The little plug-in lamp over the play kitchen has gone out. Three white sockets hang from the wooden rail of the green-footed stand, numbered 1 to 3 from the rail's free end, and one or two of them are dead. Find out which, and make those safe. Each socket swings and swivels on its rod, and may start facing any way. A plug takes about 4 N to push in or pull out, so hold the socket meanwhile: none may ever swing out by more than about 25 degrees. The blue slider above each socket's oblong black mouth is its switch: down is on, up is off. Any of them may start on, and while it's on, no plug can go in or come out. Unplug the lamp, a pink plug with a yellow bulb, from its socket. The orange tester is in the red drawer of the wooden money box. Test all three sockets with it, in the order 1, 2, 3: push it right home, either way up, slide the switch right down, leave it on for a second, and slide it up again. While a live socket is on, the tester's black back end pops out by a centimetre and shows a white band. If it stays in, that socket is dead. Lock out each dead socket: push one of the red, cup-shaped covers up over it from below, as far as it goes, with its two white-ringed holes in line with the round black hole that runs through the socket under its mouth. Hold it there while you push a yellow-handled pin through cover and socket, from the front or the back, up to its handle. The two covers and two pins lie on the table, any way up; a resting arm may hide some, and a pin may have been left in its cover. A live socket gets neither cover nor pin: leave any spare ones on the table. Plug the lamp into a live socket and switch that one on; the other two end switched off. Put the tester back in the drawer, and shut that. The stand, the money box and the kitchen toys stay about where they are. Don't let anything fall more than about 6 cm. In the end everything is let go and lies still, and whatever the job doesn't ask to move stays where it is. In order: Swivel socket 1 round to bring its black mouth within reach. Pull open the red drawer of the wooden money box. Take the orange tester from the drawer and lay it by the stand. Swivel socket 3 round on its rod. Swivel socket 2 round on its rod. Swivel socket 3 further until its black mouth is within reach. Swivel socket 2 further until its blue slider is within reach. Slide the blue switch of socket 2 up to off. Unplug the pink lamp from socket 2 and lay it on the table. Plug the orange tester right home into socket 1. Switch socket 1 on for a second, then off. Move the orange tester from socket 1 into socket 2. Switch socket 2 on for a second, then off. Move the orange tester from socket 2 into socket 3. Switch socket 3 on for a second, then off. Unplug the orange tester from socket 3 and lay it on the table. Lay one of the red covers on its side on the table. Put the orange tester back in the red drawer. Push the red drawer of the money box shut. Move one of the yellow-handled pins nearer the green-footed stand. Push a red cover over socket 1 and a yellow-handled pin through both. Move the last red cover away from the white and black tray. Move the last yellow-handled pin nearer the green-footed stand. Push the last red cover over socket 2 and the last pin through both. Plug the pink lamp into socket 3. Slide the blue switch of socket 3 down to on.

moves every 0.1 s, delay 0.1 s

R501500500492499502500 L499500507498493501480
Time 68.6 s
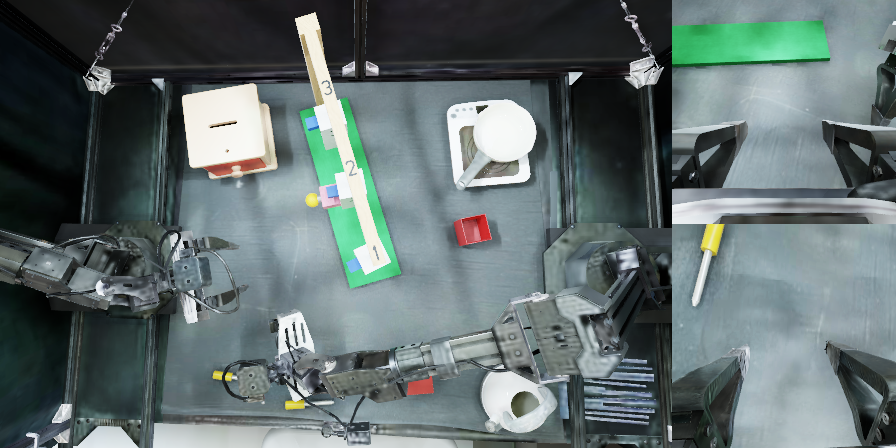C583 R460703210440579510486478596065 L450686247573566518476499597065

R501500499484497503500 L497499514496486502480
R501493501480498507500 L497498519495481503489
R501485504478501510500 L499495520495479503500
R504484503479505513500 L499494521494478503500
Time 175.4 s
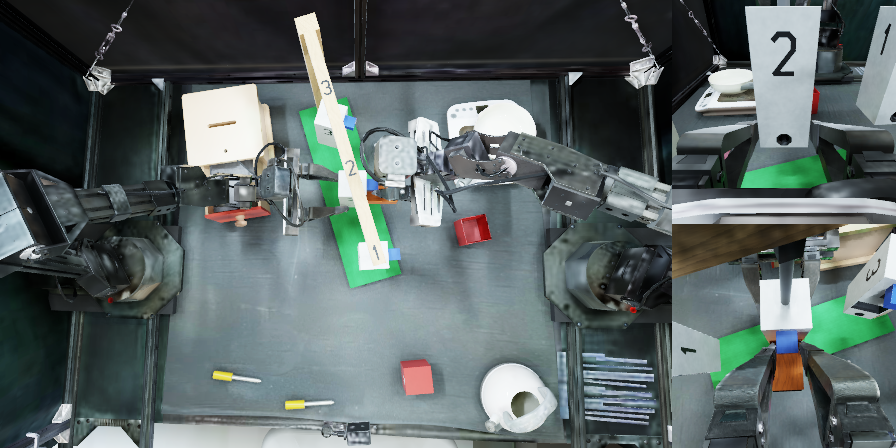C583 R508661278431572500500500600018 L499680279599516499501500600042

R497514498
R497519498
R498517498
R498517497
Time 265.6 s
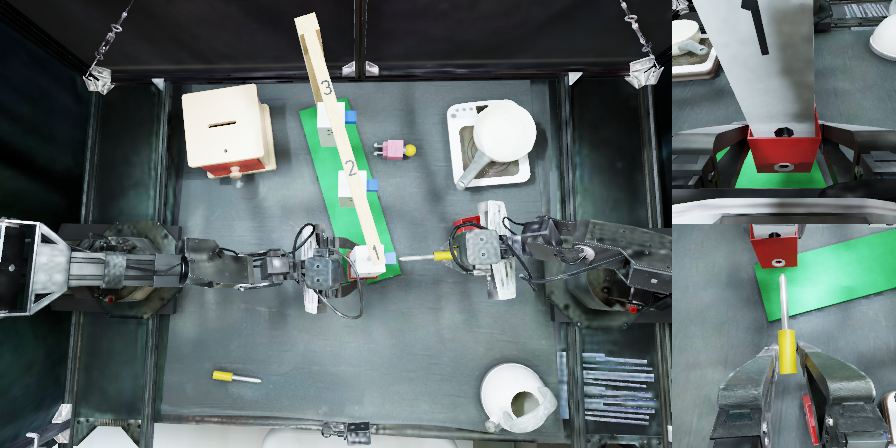C583 R538680250432573494493502600014 L506687247588548504497496600049

L505493504494499500490
L505494505497499499490
L505494505
L506495504
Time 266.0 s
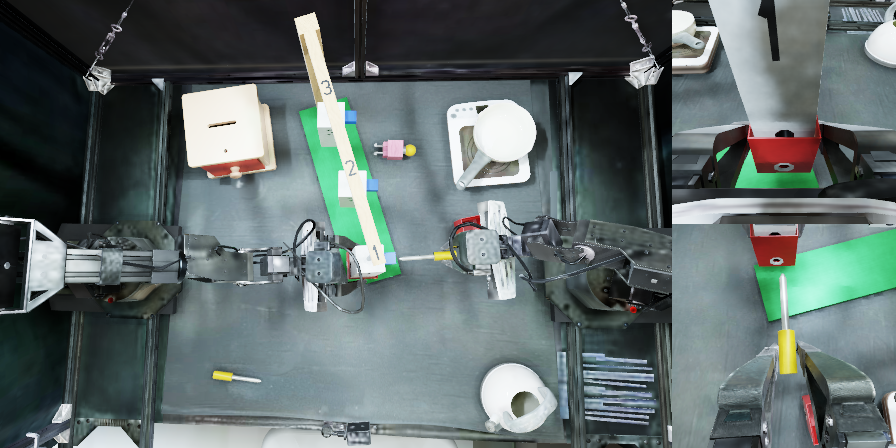C583 R538680250432573494493502600014 L506687247587549502497501600049

L506495505
L505496505
L504498504
L502500502
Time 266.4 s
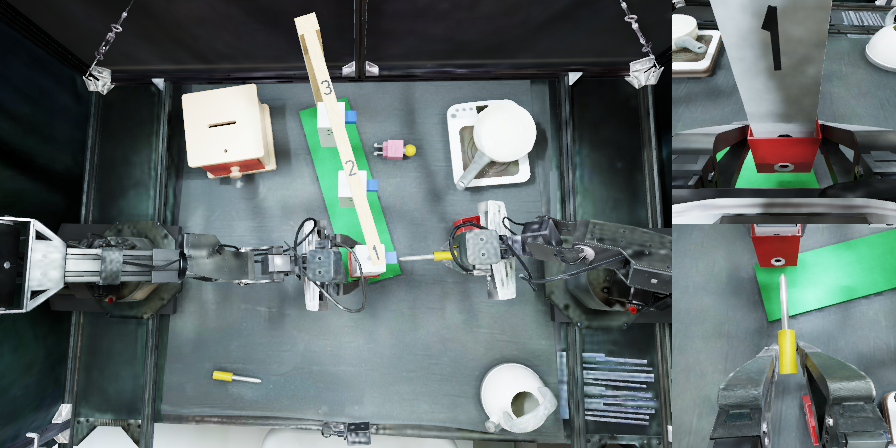C583 R538680250432573494493502600014 L507686248588548503497501600049

hold
hold
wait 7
L499497500498501502490
L500492500496502503490
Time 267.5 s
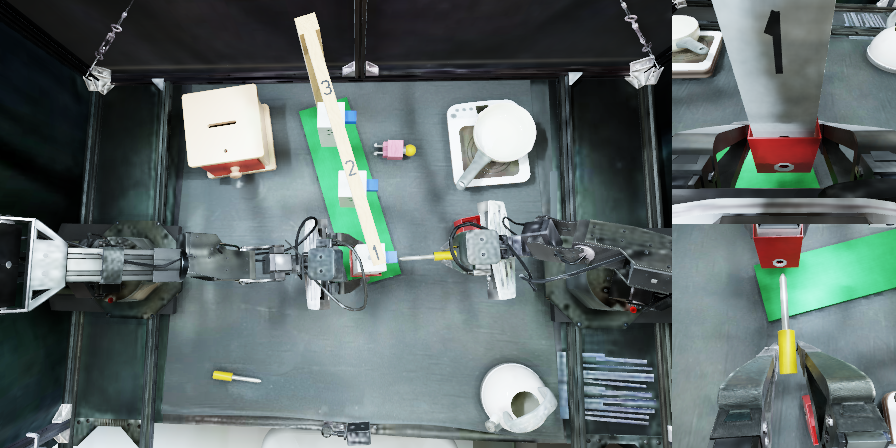C583 R538680250432573494493502600014 L508686248587549502496503600049

R498502501 L504485504500502499490
R496503502500501501490 L508480507505501494490
R496503503 L509480508505501493490
R496502502 L508482505504500494490
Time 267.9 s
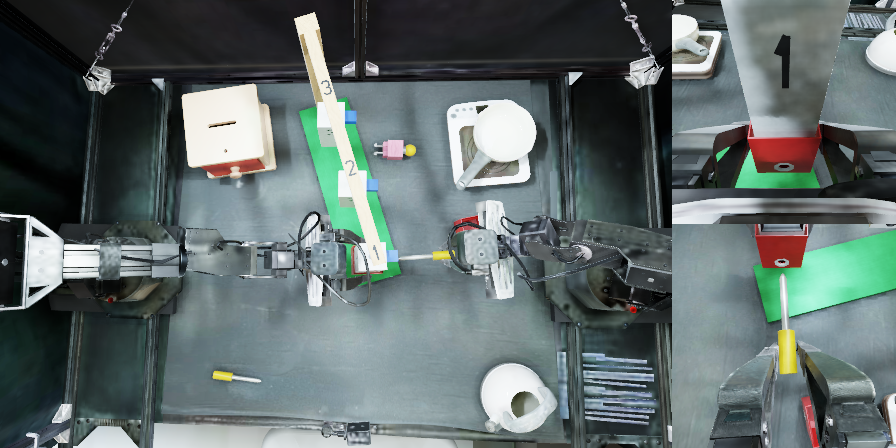C583 R537681251431572494493501600014 L509684250588548501497502600049

R499502501 L505483503503500496490
R500501501 L502483501501500497490
L501483499
L501483499
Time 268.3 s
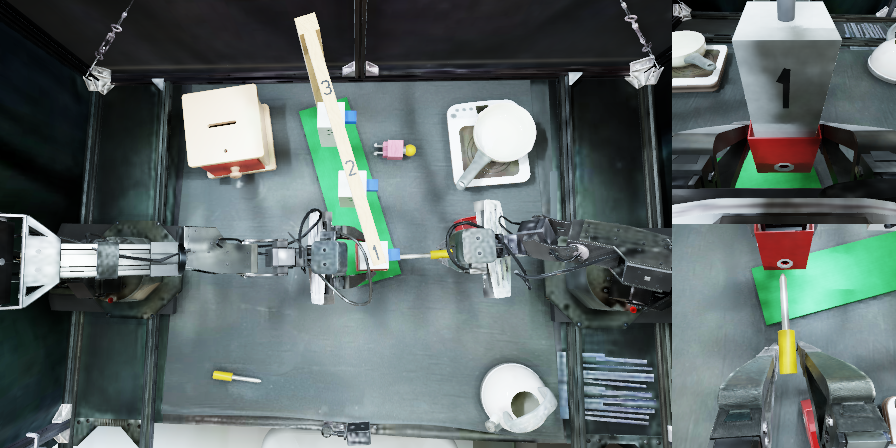C583 R537681251431572495493501600014 L510680251589545503497500600049

L501484500
L501484500
L501486500
L500489500
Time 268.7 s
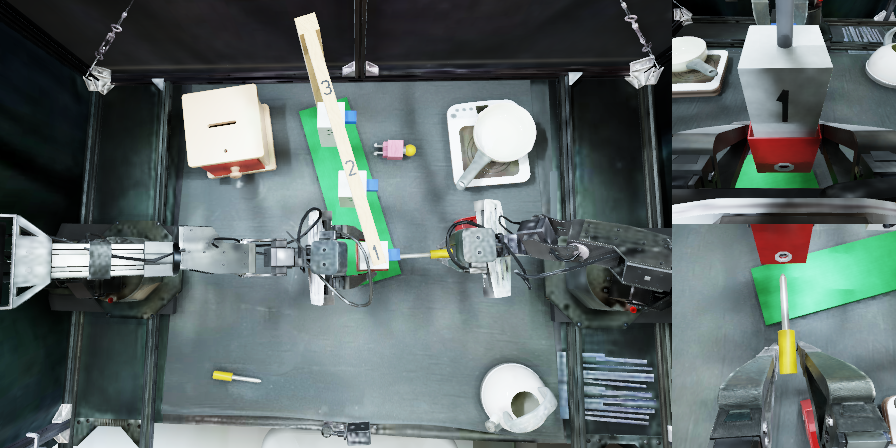C583 R537681251431572495494501600014 L510677251589545502497500600049

L500492500
L500493500
L500492500
L500492500
L501493500
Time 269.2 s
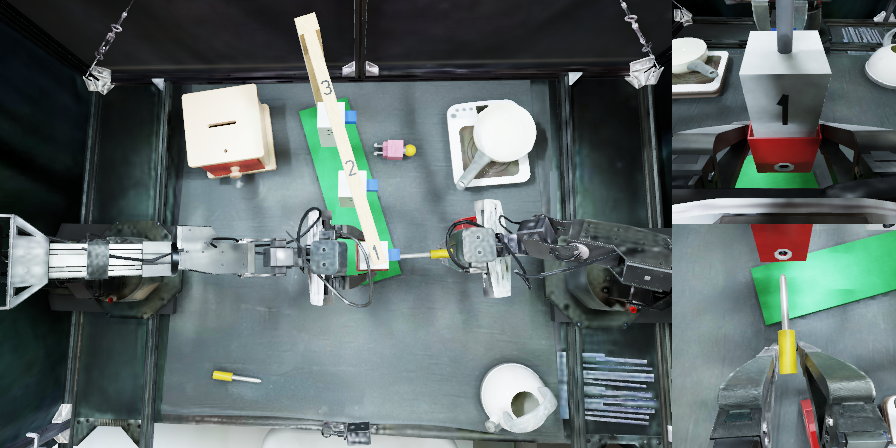C583 R537681251431572495494501600014 L510677251589546502497500600049

L501493500
L501493499
L501494499
L501494499
L501494500
L501494499
L500496499
L501495500
L501496500
L501496500
L501496500
L501496500
L501496500
L501496500
L500496500
L501496500
L501496500
L501496500
L501497500
R497500500 L501496500
R496500499501501499490 L501497500
R492499499 L501497500
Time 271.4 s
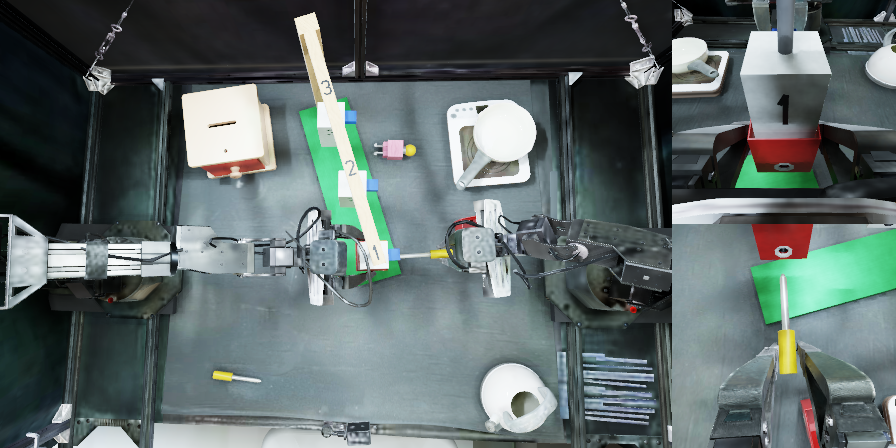C583 R537682252432573495495501600014 L510677251589546502497500600049

R487496499 L500497500
R485495499 L501497500
R485494499 L501497500
R489494499
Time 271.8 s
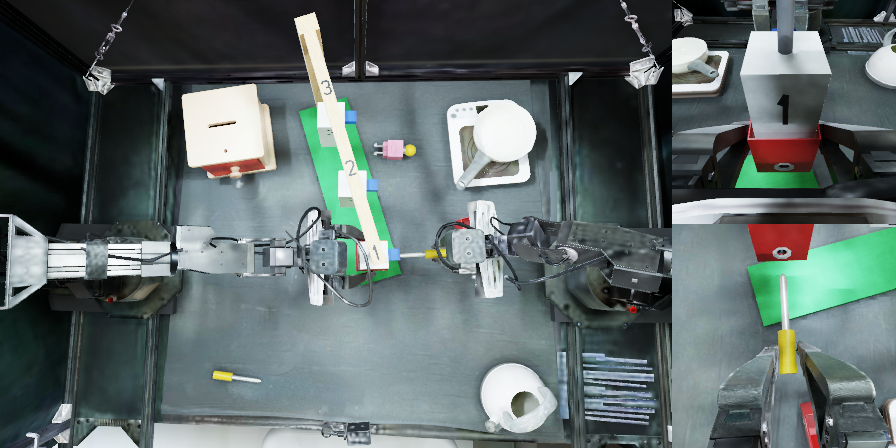C583 R534683251433574496495501600014 L510677251589546502497500600049

R490493499
R488493500
R489493499
R489493499
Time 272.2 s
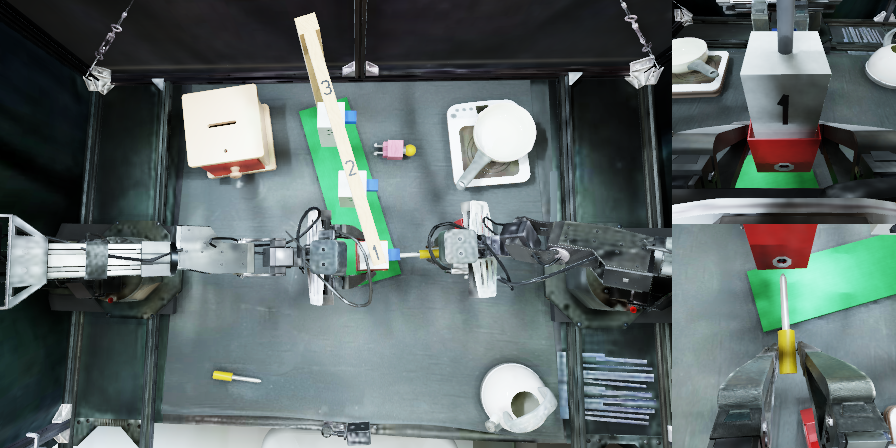C583 R532683251433574496495501600014 L510677251589546502497500600049

R488494499
R489493499
R492493499
R494493499
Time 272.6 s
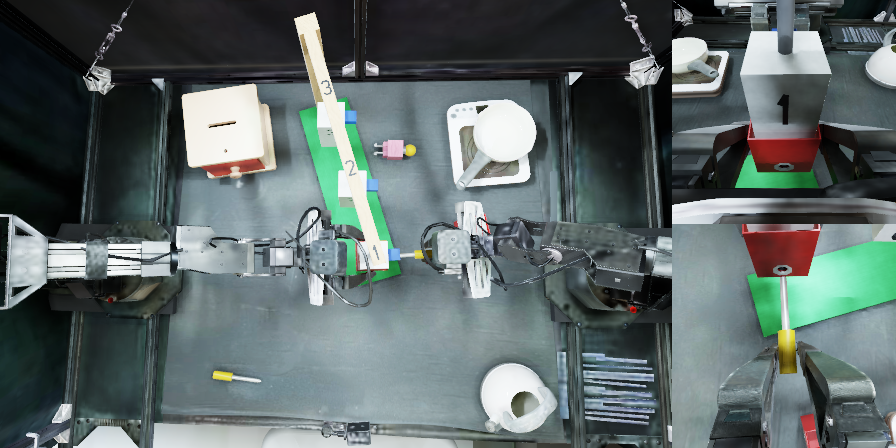C583 R530683251433575496495501600014 L510677251589546502497500600049

R494493499
R494492499
R494492499
R495493499
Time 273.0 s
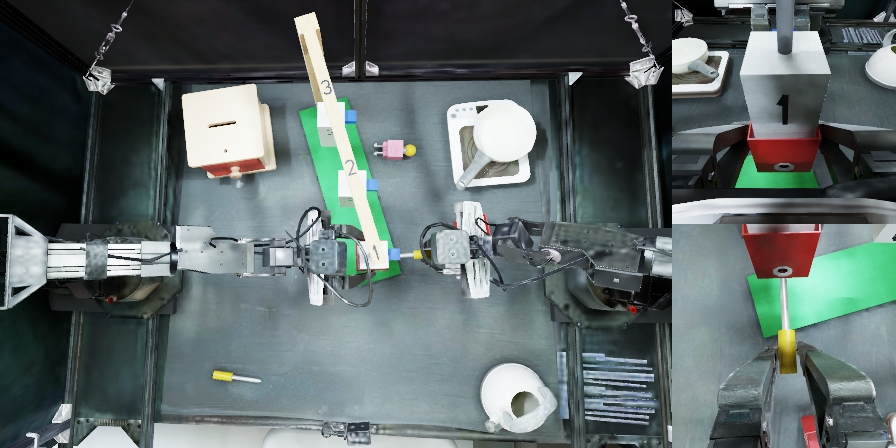C583 R530683251433574496495501600014 L510676251589545503497500600049

R496494500
R498496500
R498497500
R499497500
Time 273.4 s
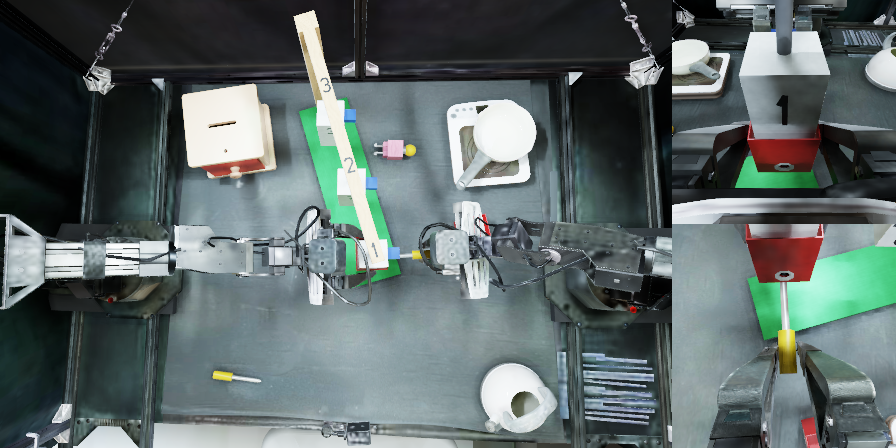C583 R529682251432573496495501600014 L510676251589545503497500600049

R499497500
L500503500
L500503500
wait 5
R505501501
R510502501
R515503501
R519506501
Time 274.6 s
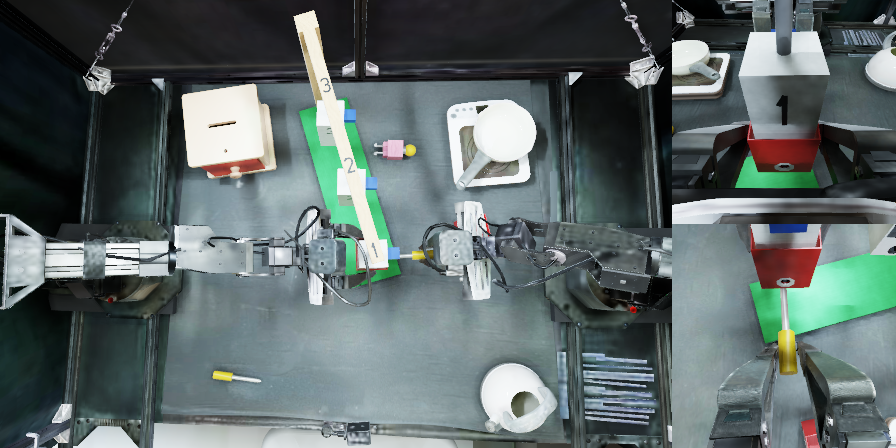C583 R530680251430572496494500600015 L510676251589545503497500600049

R516508502
R516510502499500497490
R516511502499500496490
R516511501499501496490
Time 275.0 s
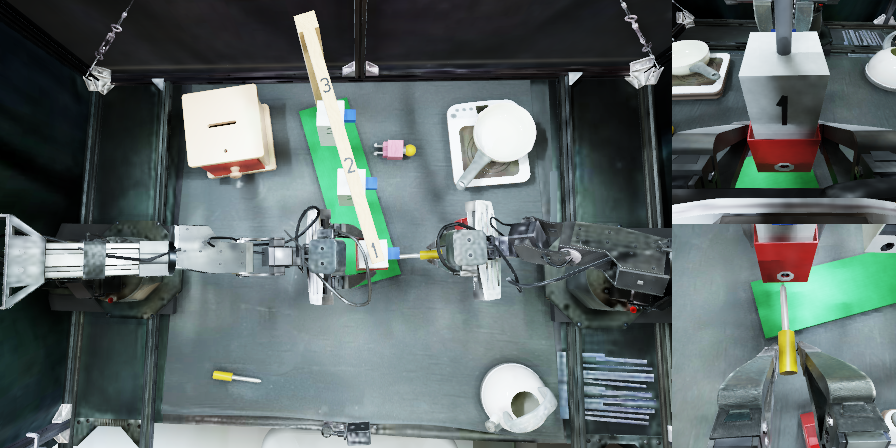C583 R532678251429570496494500600015 L510676251589545503497500600049

R516511501499501496490
R513511501499500496490
R510512501499500496490
R506513501499500496490
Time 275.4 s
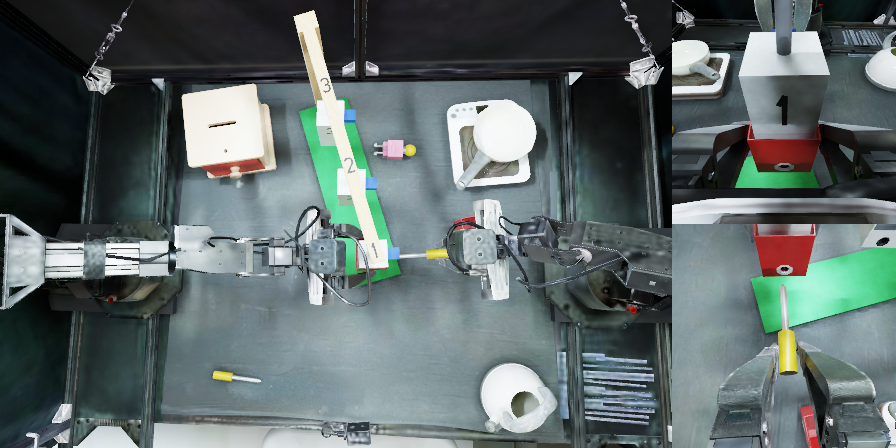C583 R535677251429570496495500600014 L510676251589545503497500600049

R503514500500500496490
R503513500500500496490
R504513500499500496490
R505512498499500496490
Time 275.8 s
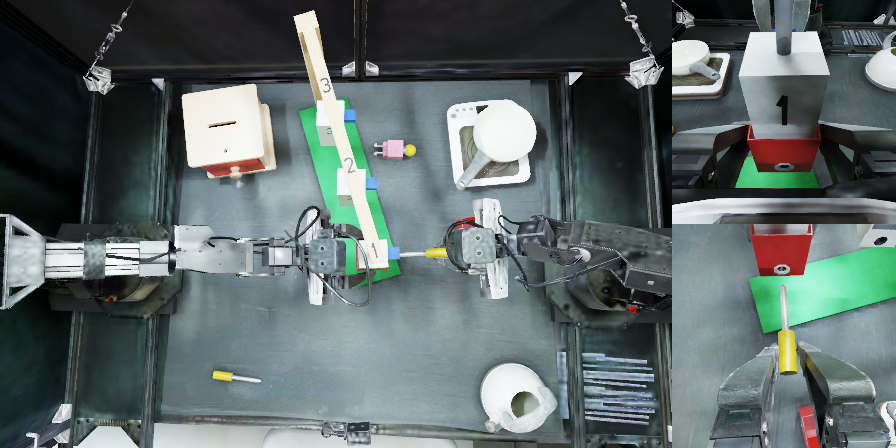C583 R534678252429570497495500600014 L510676251589545503497500600049

R505511499499500496490
R504510499500499496490
R504511499499499496490
R504509499
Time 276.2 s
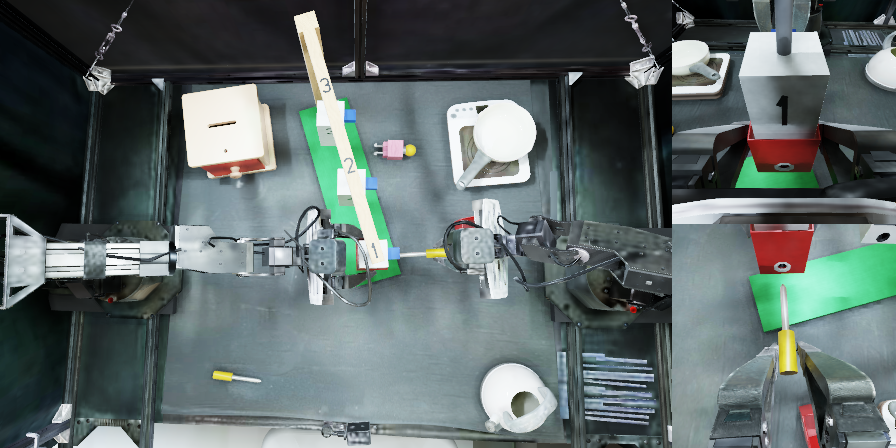C583 R535679251430572496495500600014 L510676251589545503497500600049

R503506500
R502504501
R502503500
R502502501
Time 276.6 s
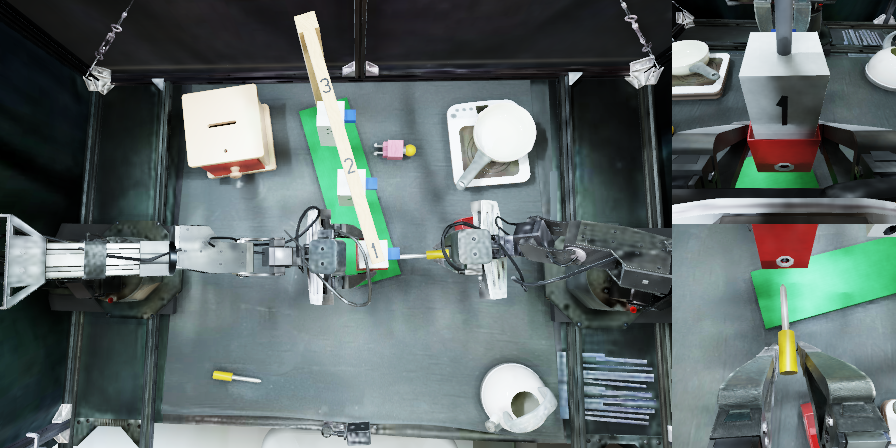C583 R535680251431572495494501600014 L510676251589545503497500600049

R502502501
hold
hold
hold
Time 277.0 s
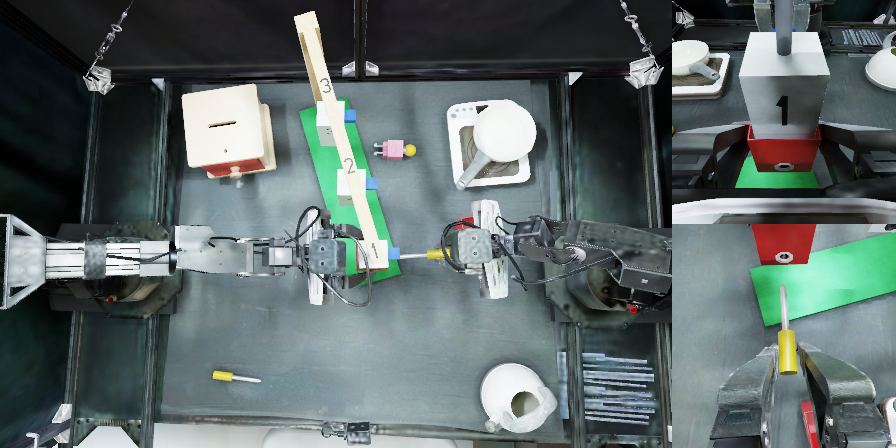C583 R535680251432573495494501600014 L510676251589545503497500600049

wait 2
R500499500500501504490
R501498500500501507490
R501496501499501509490
R501496501499501510490
R501496501498502510490
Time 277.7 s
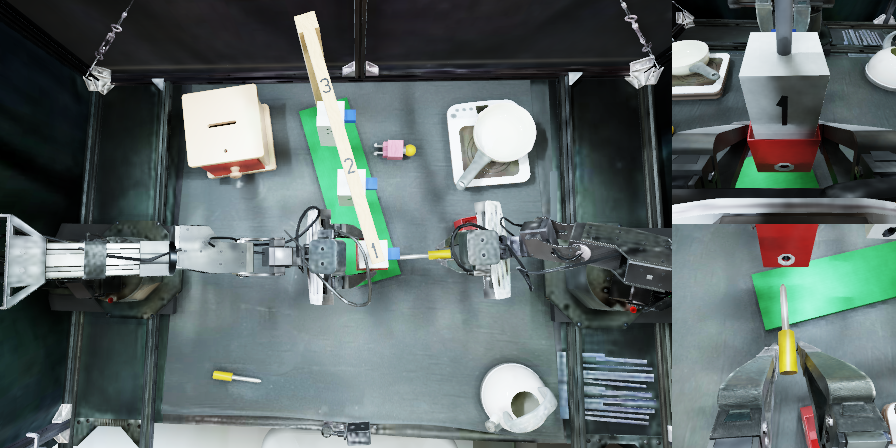C583 R536680251426568495493499600014 L510676251589545503497500600049

R500496501497503510490
R500497500497503510490
R500497500497503510490
R497498499496502506490
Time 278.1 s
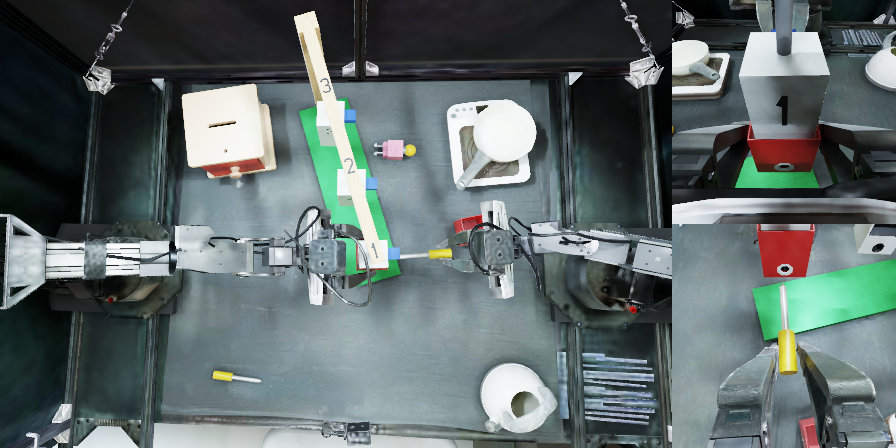C583 R536679251418557496493498600014 L510676251589545503497500600049

R494499500496502503490
R495499499497501501490
R497499498
R498498498
